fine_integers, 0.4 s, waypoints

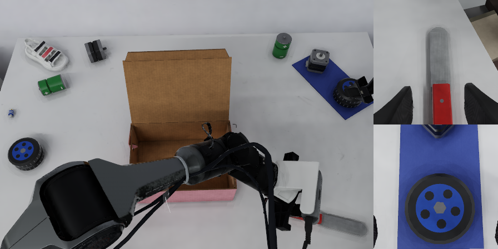R 463 -389 83, 43 25 -86, 50 -87 0, 88. L 190 -219 70, -20 -77 -61, -97 25 0, 38. Camera 5 1 706, 49 2 -87, 1 -100 -2
46274,-38858,8307,-28085,-7510,-7549,8764,19016,-21911,6960,14268,-18371,6983,3810

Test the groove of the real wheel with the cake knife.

47597,-38577,4395,-28122,-7518,-7632,8840,18299,-23854,3479,14245,-18375,6967,3838
